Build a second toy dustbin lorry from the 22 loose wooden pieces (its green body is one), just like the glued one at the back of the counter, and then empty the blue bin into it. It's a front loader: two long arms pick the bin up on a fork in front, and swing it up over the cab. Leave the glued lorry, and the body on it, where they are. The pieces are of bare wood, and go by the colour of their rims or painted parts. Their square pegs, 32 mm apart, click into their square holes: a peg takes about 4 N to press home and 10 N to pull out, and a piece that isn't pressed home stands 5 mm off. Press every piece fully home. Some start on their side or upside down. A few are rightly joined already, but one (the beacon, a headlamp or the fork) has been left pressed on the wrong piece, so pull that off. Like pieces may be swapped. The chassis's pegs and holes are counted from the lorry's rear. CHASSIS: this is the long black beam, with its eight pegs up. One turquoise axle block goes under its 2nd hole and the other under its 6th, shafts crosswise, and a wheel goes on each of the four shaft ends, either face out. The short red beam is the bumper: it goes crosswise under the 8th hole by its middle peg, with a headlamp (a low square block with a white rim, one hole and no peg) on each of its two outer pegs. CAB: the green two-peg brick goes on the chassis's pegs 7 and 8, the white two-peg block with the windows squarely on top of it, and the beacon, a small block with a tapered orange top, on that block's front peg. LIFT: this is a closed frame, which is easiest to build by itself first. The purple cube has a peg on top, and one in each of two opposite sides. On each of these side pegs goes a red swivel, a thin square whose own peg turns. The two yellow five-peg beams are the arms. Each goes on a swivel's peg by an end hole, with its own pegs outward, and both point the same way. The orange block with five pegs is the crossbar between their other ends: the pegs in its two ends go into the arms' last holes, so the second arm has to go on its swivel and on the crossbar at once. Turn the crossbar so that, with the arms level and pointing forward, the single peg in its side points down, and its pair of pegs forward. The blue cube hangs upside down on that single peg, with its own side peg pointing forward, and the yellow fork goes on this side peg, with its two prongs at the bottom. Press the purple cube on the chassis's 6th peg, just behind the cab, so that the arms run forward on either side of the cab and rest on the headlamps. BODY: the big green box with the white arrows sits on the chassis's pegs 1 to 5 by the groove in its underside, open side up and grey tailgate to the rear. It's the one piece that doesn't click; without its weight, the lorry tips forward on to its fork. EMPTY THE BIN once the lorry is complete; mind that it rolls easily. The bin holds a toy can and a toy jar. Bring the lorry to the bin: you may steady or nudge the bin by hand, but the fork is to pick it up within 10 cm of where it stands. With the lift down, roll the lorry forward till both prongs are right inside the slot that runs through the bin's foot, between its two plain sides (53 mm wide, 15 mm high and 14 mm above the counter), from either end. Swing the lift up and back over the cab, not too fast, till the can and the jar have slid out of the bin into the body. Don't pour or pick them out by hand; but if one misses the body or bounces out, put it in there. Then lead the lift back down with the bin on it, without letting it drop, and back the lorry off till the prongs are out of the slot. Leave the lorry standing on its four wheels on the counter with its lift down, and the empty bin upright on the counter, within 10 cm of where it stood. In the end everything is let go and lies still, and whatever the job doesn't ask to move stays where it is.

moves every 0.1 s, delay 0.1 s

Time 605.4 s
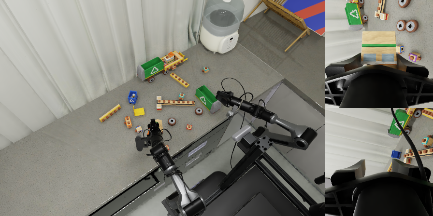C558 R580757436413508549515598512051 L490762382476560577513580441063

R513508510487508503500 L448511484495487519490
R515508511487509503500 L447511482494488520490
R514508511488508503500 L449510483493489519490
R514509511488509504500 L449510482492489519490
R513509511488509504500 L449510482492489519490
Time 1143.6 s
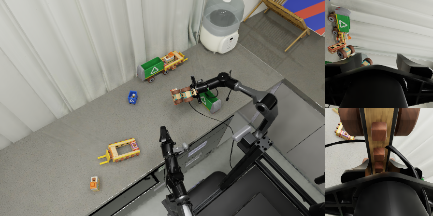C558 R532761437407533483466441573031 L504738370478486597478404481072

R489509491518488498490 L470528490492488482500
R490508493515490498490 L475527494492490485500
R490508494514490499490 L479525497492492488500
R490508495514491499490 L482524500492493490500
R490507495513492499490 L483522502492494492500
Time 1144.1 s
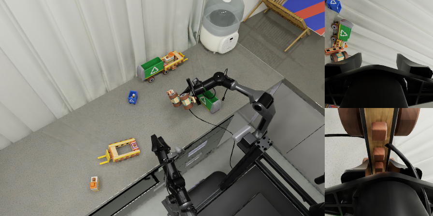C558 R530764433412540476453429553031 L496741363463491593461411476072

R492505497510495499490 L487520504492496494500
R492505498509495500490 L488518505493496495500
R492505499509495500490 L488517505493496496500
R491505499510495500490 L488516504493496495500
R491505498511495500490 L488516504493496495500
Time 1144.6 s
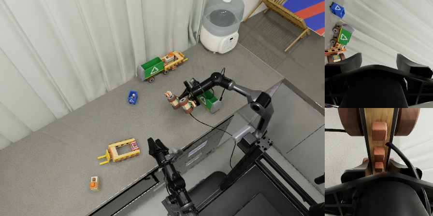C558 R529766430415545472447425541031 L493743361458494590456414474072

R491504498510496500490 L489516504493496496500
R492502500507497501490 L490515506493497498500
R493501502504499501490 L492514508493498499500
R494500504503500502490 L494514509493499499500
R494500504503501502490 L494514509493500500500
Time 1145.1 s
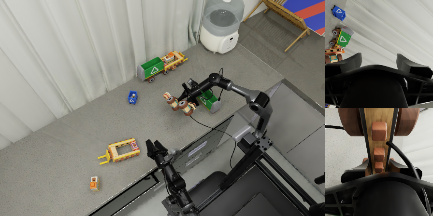C558 R528767429417547470445424533031 L492743359455495589453416472072

R494499504503501502490 L494513509492500500500
R494499504502501502490 L494514510492500500500
R495499504 L495512509493500500500
R496499504 L497509506495500501500
R497498503 L498504503497500501500
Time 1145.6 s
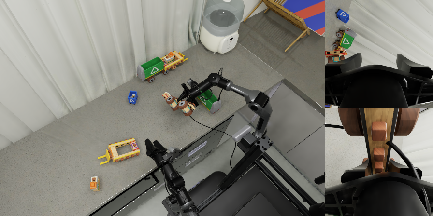C558 R527768429417547471445423531031 L491746361455501589452416476072

R498498501 L500501502
R499498500 L500500501
hold
hold
R497504496507496499490 L491502492501495495500
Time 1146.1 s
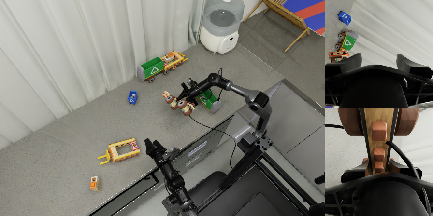C558 R526767430416547472446422532031 L490747362455502589453415477072

R494509492513492498490 L482504484502490488500
R492513491518488497490 L476506478503486483500
R491517489520487496490 L475506476505484481500
R492518490521487496490 L476506476506484481500
R493518490521486496490 L478506476506484481500
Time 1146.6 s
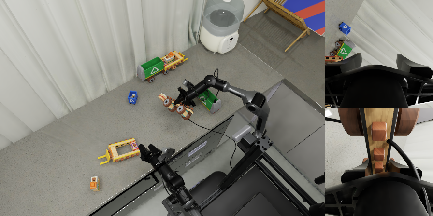C558 R522771425422554470441419506031 L482750354440510579443425467072

R493517492522487496490 L478506477506484481500
R493517493522487496490 L478507478506483480500
R493517493522487496490 L478508480505483480500
R492517493522487497490 L479510480505483480500
R493517494523487497490 L479511480505483481500
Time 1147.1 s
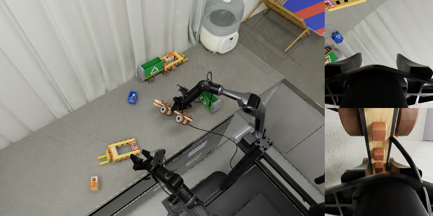C558 R519778419430565470440424473031 L473752345428523565435444448072

R492516495523487497490 L479511480505483482500
R491515497524488498490 L479511480504483483500
R491514498524488499490 L480511481505483483500
R491514499525488499490 L482512482505483482500
R490513501525488500490 L483512482506483482500
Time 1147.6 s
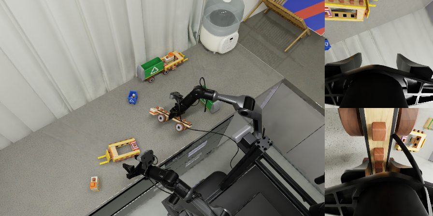C558 R515787413441577475448440440031 L464757337421541546440464429072

R489512502525488500490 L484513481505483482500
R489511503526488500490 L484513482505483482500
R488510504526488501490 L486514483506483482500
R488510505526488501490 L487515484506483482500
R488509506527488502490 L489517485506483481500
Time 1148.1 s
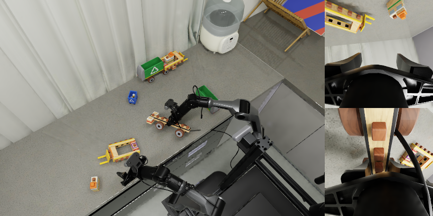C558 R512795408448584483459458419031 L457762331424556532450481415072

R488507506526488502490 L491518485506484482500
R491501509521492503490 L496513489504488487500
R492499511519493504490 L500512492503490488500
R492497513519493504490 L502512493503491489500
R492498513519493504490 L502512493503492489500
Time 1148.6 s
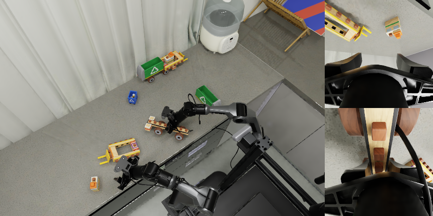C558 R510800405450586492472475407031 L453768329432569523463495407072

R494499512517494503490 L503511493502493491500
R494499512516494503490 L504507494501496494500
R495499513517494503490 L506503495501497496500
R495499514518493503490 L506501496501498498500
R495500514519493503490 L506500496
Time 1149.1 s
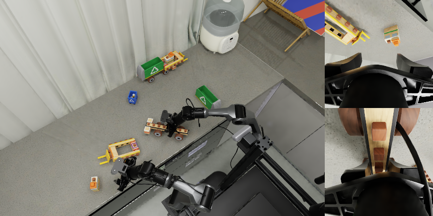C558 R509804404452588498480487403031 L452771328436574521467499406072

R495496514516495503490 L506501496
R495493514512497504490 L506501496
R496490514510498504490 L506500496
R496489515509499505490 L505500497
R496489515509499505490 L503500498
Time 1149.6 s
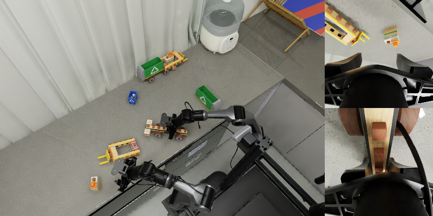C558 R509806404453588501484493402031 L453771327436574521468499405072

R496489515509499504490 L502501499
R497488513508499504490 L501502500
R498488511506500503490
R498490508504500503490
R499494505
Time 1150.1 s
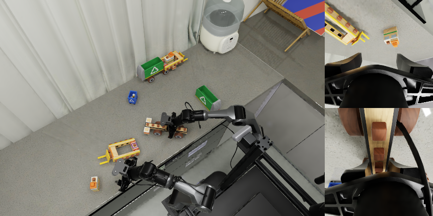C558 R508804407450586507485499401031 L454771327436574521469500405072

R499497503
hold
hold
hold
R501505501
R500509501
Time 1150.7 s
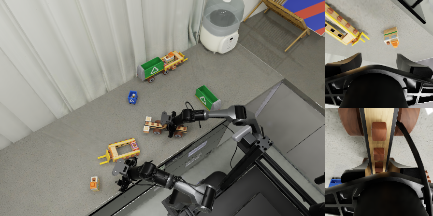C558 R508803408449586507486500401031 L454771327436574521469500405072

R500510501
R499509501
R499510501
R499511501
R499513501
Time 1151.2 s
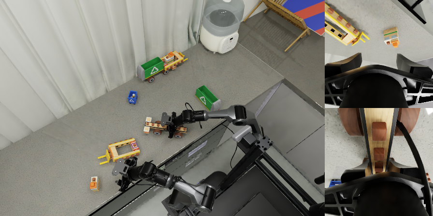C558 R508806408448585507486500401031 L454771327436574521468500405072

R499511500
R499509500
R499508500
R500508500
R500508500
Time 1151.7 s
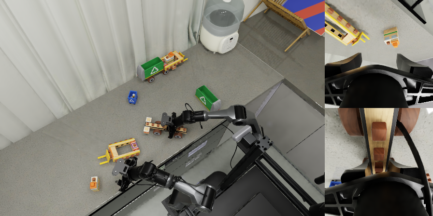C558 R508807408448585507485500401031 L454771327436574521468500405072

R500507500
R500504500
hold
hold
hold
R500501500500500499521
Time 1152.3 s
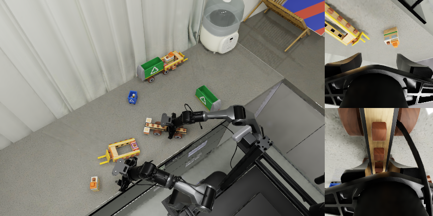C558 R508808408449585507485500401031 L454771327436574521468500405072

R500501500500500499521
R500501500500500499517
R501502500
R502503500
R502503500
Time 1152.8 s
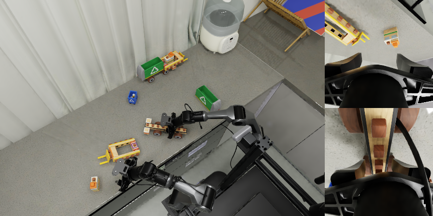C558 R507808408448585507485500401051 L454771327436574521468500405072

R502503500
R502502500
R501502500
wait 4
R505490499
R510481499500500499500
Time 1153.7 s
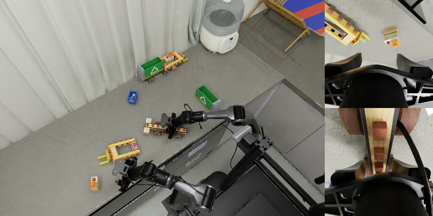C558 R508809408450586508485500401051 L454771327436574521468500405072

R513468498
R514456497
R525450494499500499500
R538449492498500496500
R545467490498500495500
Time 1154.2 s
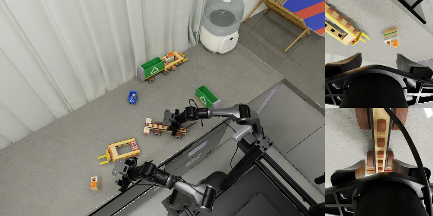C558 R516794408452588508485501401051 L454771327436574521468500405072

R547486488498500494500
R544502488498500493500
R534509490498500494500
R525514492498500495500
R520518492498500496500
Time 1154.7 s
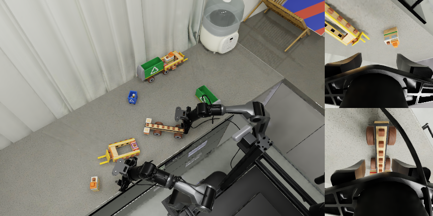C558 R531789406457590507485500401051 L454771327436574521468500405072

R516519493498500496500
R512518493499501497500
R510515493
R508514494499500498500
R508513496
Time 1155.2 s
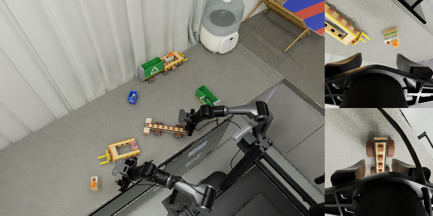C558 R536793404460591506484500401051 L454771327436574521468500405072

R508513496
R508513496500500497500
R507513496
R505511497
R504509497
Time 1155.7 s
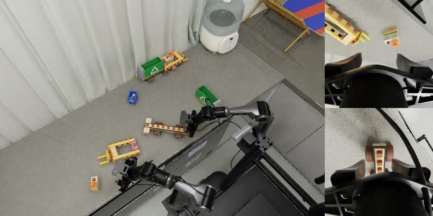C558 R538795404461592506484500401051 L454771327436574521468500405072

R503508497
R503507498
R503508498
R503508498
R502506498
R501504499
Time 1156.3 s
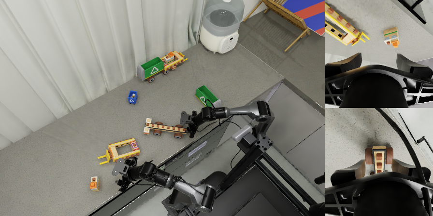C558 R539796403462592506484500401051 L454771327436574521468500405072

R500503500
R500503500
R500502500
R500502500
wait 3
R498510500
R496517500
R496520500
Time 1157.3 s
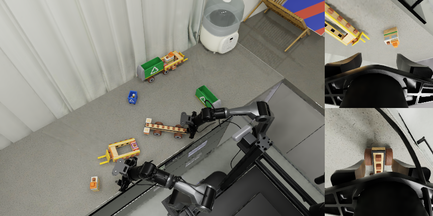C558 R539799403462592506484500401051 L454771327436574521468500405072

R496518500
R496514501
R496511501
R497509501
R498508501
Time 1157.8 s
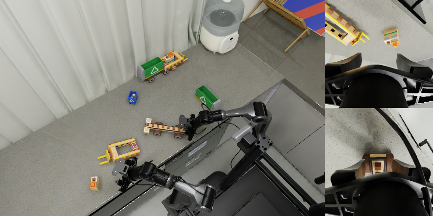C558 R537805403462592506485500401051 L454771327436574521468500405072

R498508501499499500500
R498508501
R499506501
R500503501
hold
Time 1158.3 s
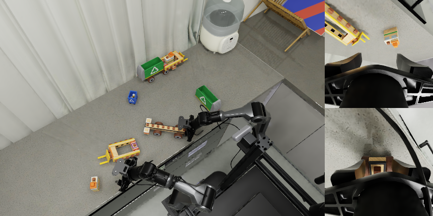C558 R537808403462593505486500401051 L454771327436574521468500405072

hold
hold
hold
R500500501500501501460
R500500500500501501460
R500499500500501500464
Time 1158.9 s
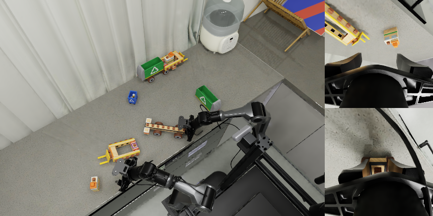C558 R537808403462592505485499401031 L454771327436574521468500405072

R500499500500500500469
R500499500500500500469
R500499501500500500469
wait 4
L505507509496507500480
L511515519493515500480
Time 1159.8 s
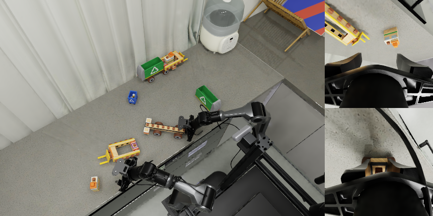C558 R537808403462592505485499401031 L454771328437575522467500406061

L515521526492518500490
L516522528492518501500
L514519526493515502500
L514519527494514502500
L515521527494513502500
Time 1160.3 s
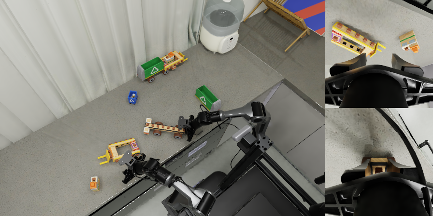C558 R537808403462592505485499401031 L462781340445578529445492417052

L515523528493513501500
L515524529493513501500
L515525529493514501500
L515525528493514501500
L514524527492514501500
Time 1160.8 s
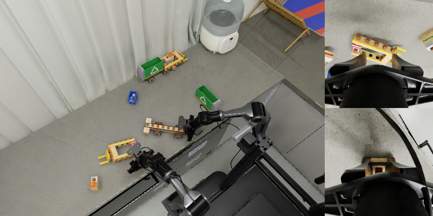C558 R537808403462592505486499401031 L470792354452581535427486433052

L512522524492513502500
L510519520493511502500
L508516515494509502500
L504510508496505501500
L503508505496506501500
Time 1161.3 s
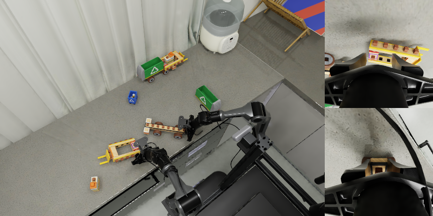C558 R537808403462592505486499401031 L474798362457583536419482444052

L503507504495506502500
L503508504495507502500
L503508503495506501500
L502507502495506502500
L502506502495506502500
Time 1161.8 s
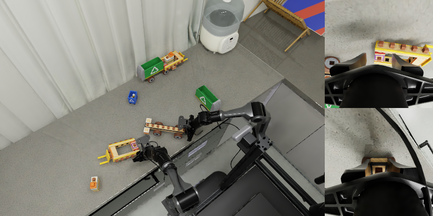C558 R537808403462593505486499401031 L476801365459584537415481450052

L503506503495506501500
L502505501495505501500
L500503499496503501500
L499500498498502501500
L499499498
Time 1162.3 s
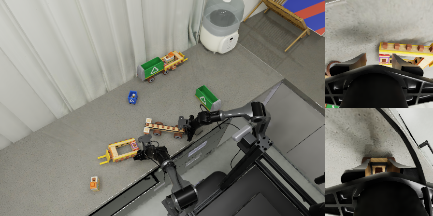C558 R537808403462593505486499401031 L477803367461585536413479456052

L499498498
L499499497
L499499497
L499499497
L499499497
L499499497
L499499498
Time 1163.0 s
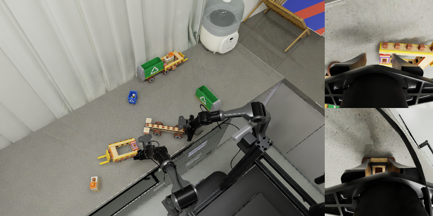C558 R537808403462593505486499401031 L477803367462585536412478457052

L499499499
hold
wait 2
L489498511
L479498522
L472499530
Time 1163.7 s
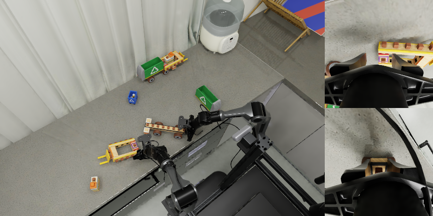C558 R537808403462593505486499401031 L474802369461585535413477457052

L472501532
L482501525
L487507521
L489512518
L491512516503500500500
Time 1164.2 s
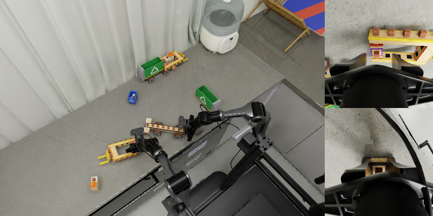C558 R537808403462593505486499401031 L465805377462586533412477457052

L493511513503500501500
L495509510503500501500
L496508508503500501500
L497507507503500501500
L498505504
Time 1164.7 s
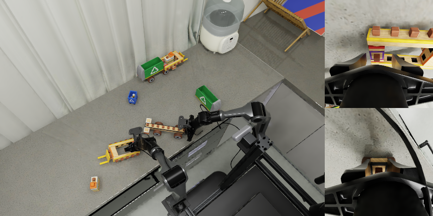C558 R537808403462593505486499401031 L463810380461586534413477458052

L499506503
L500507503
L500508503
L500507503
L501505502
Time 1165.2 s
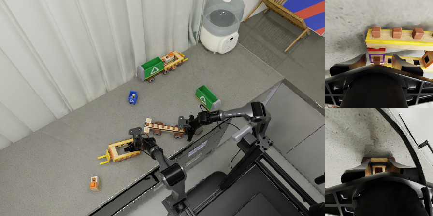C558 R537808403462593505486499401031 L462813381460585534413476457052

L501502501
hold
hold
L502500501
L502500501
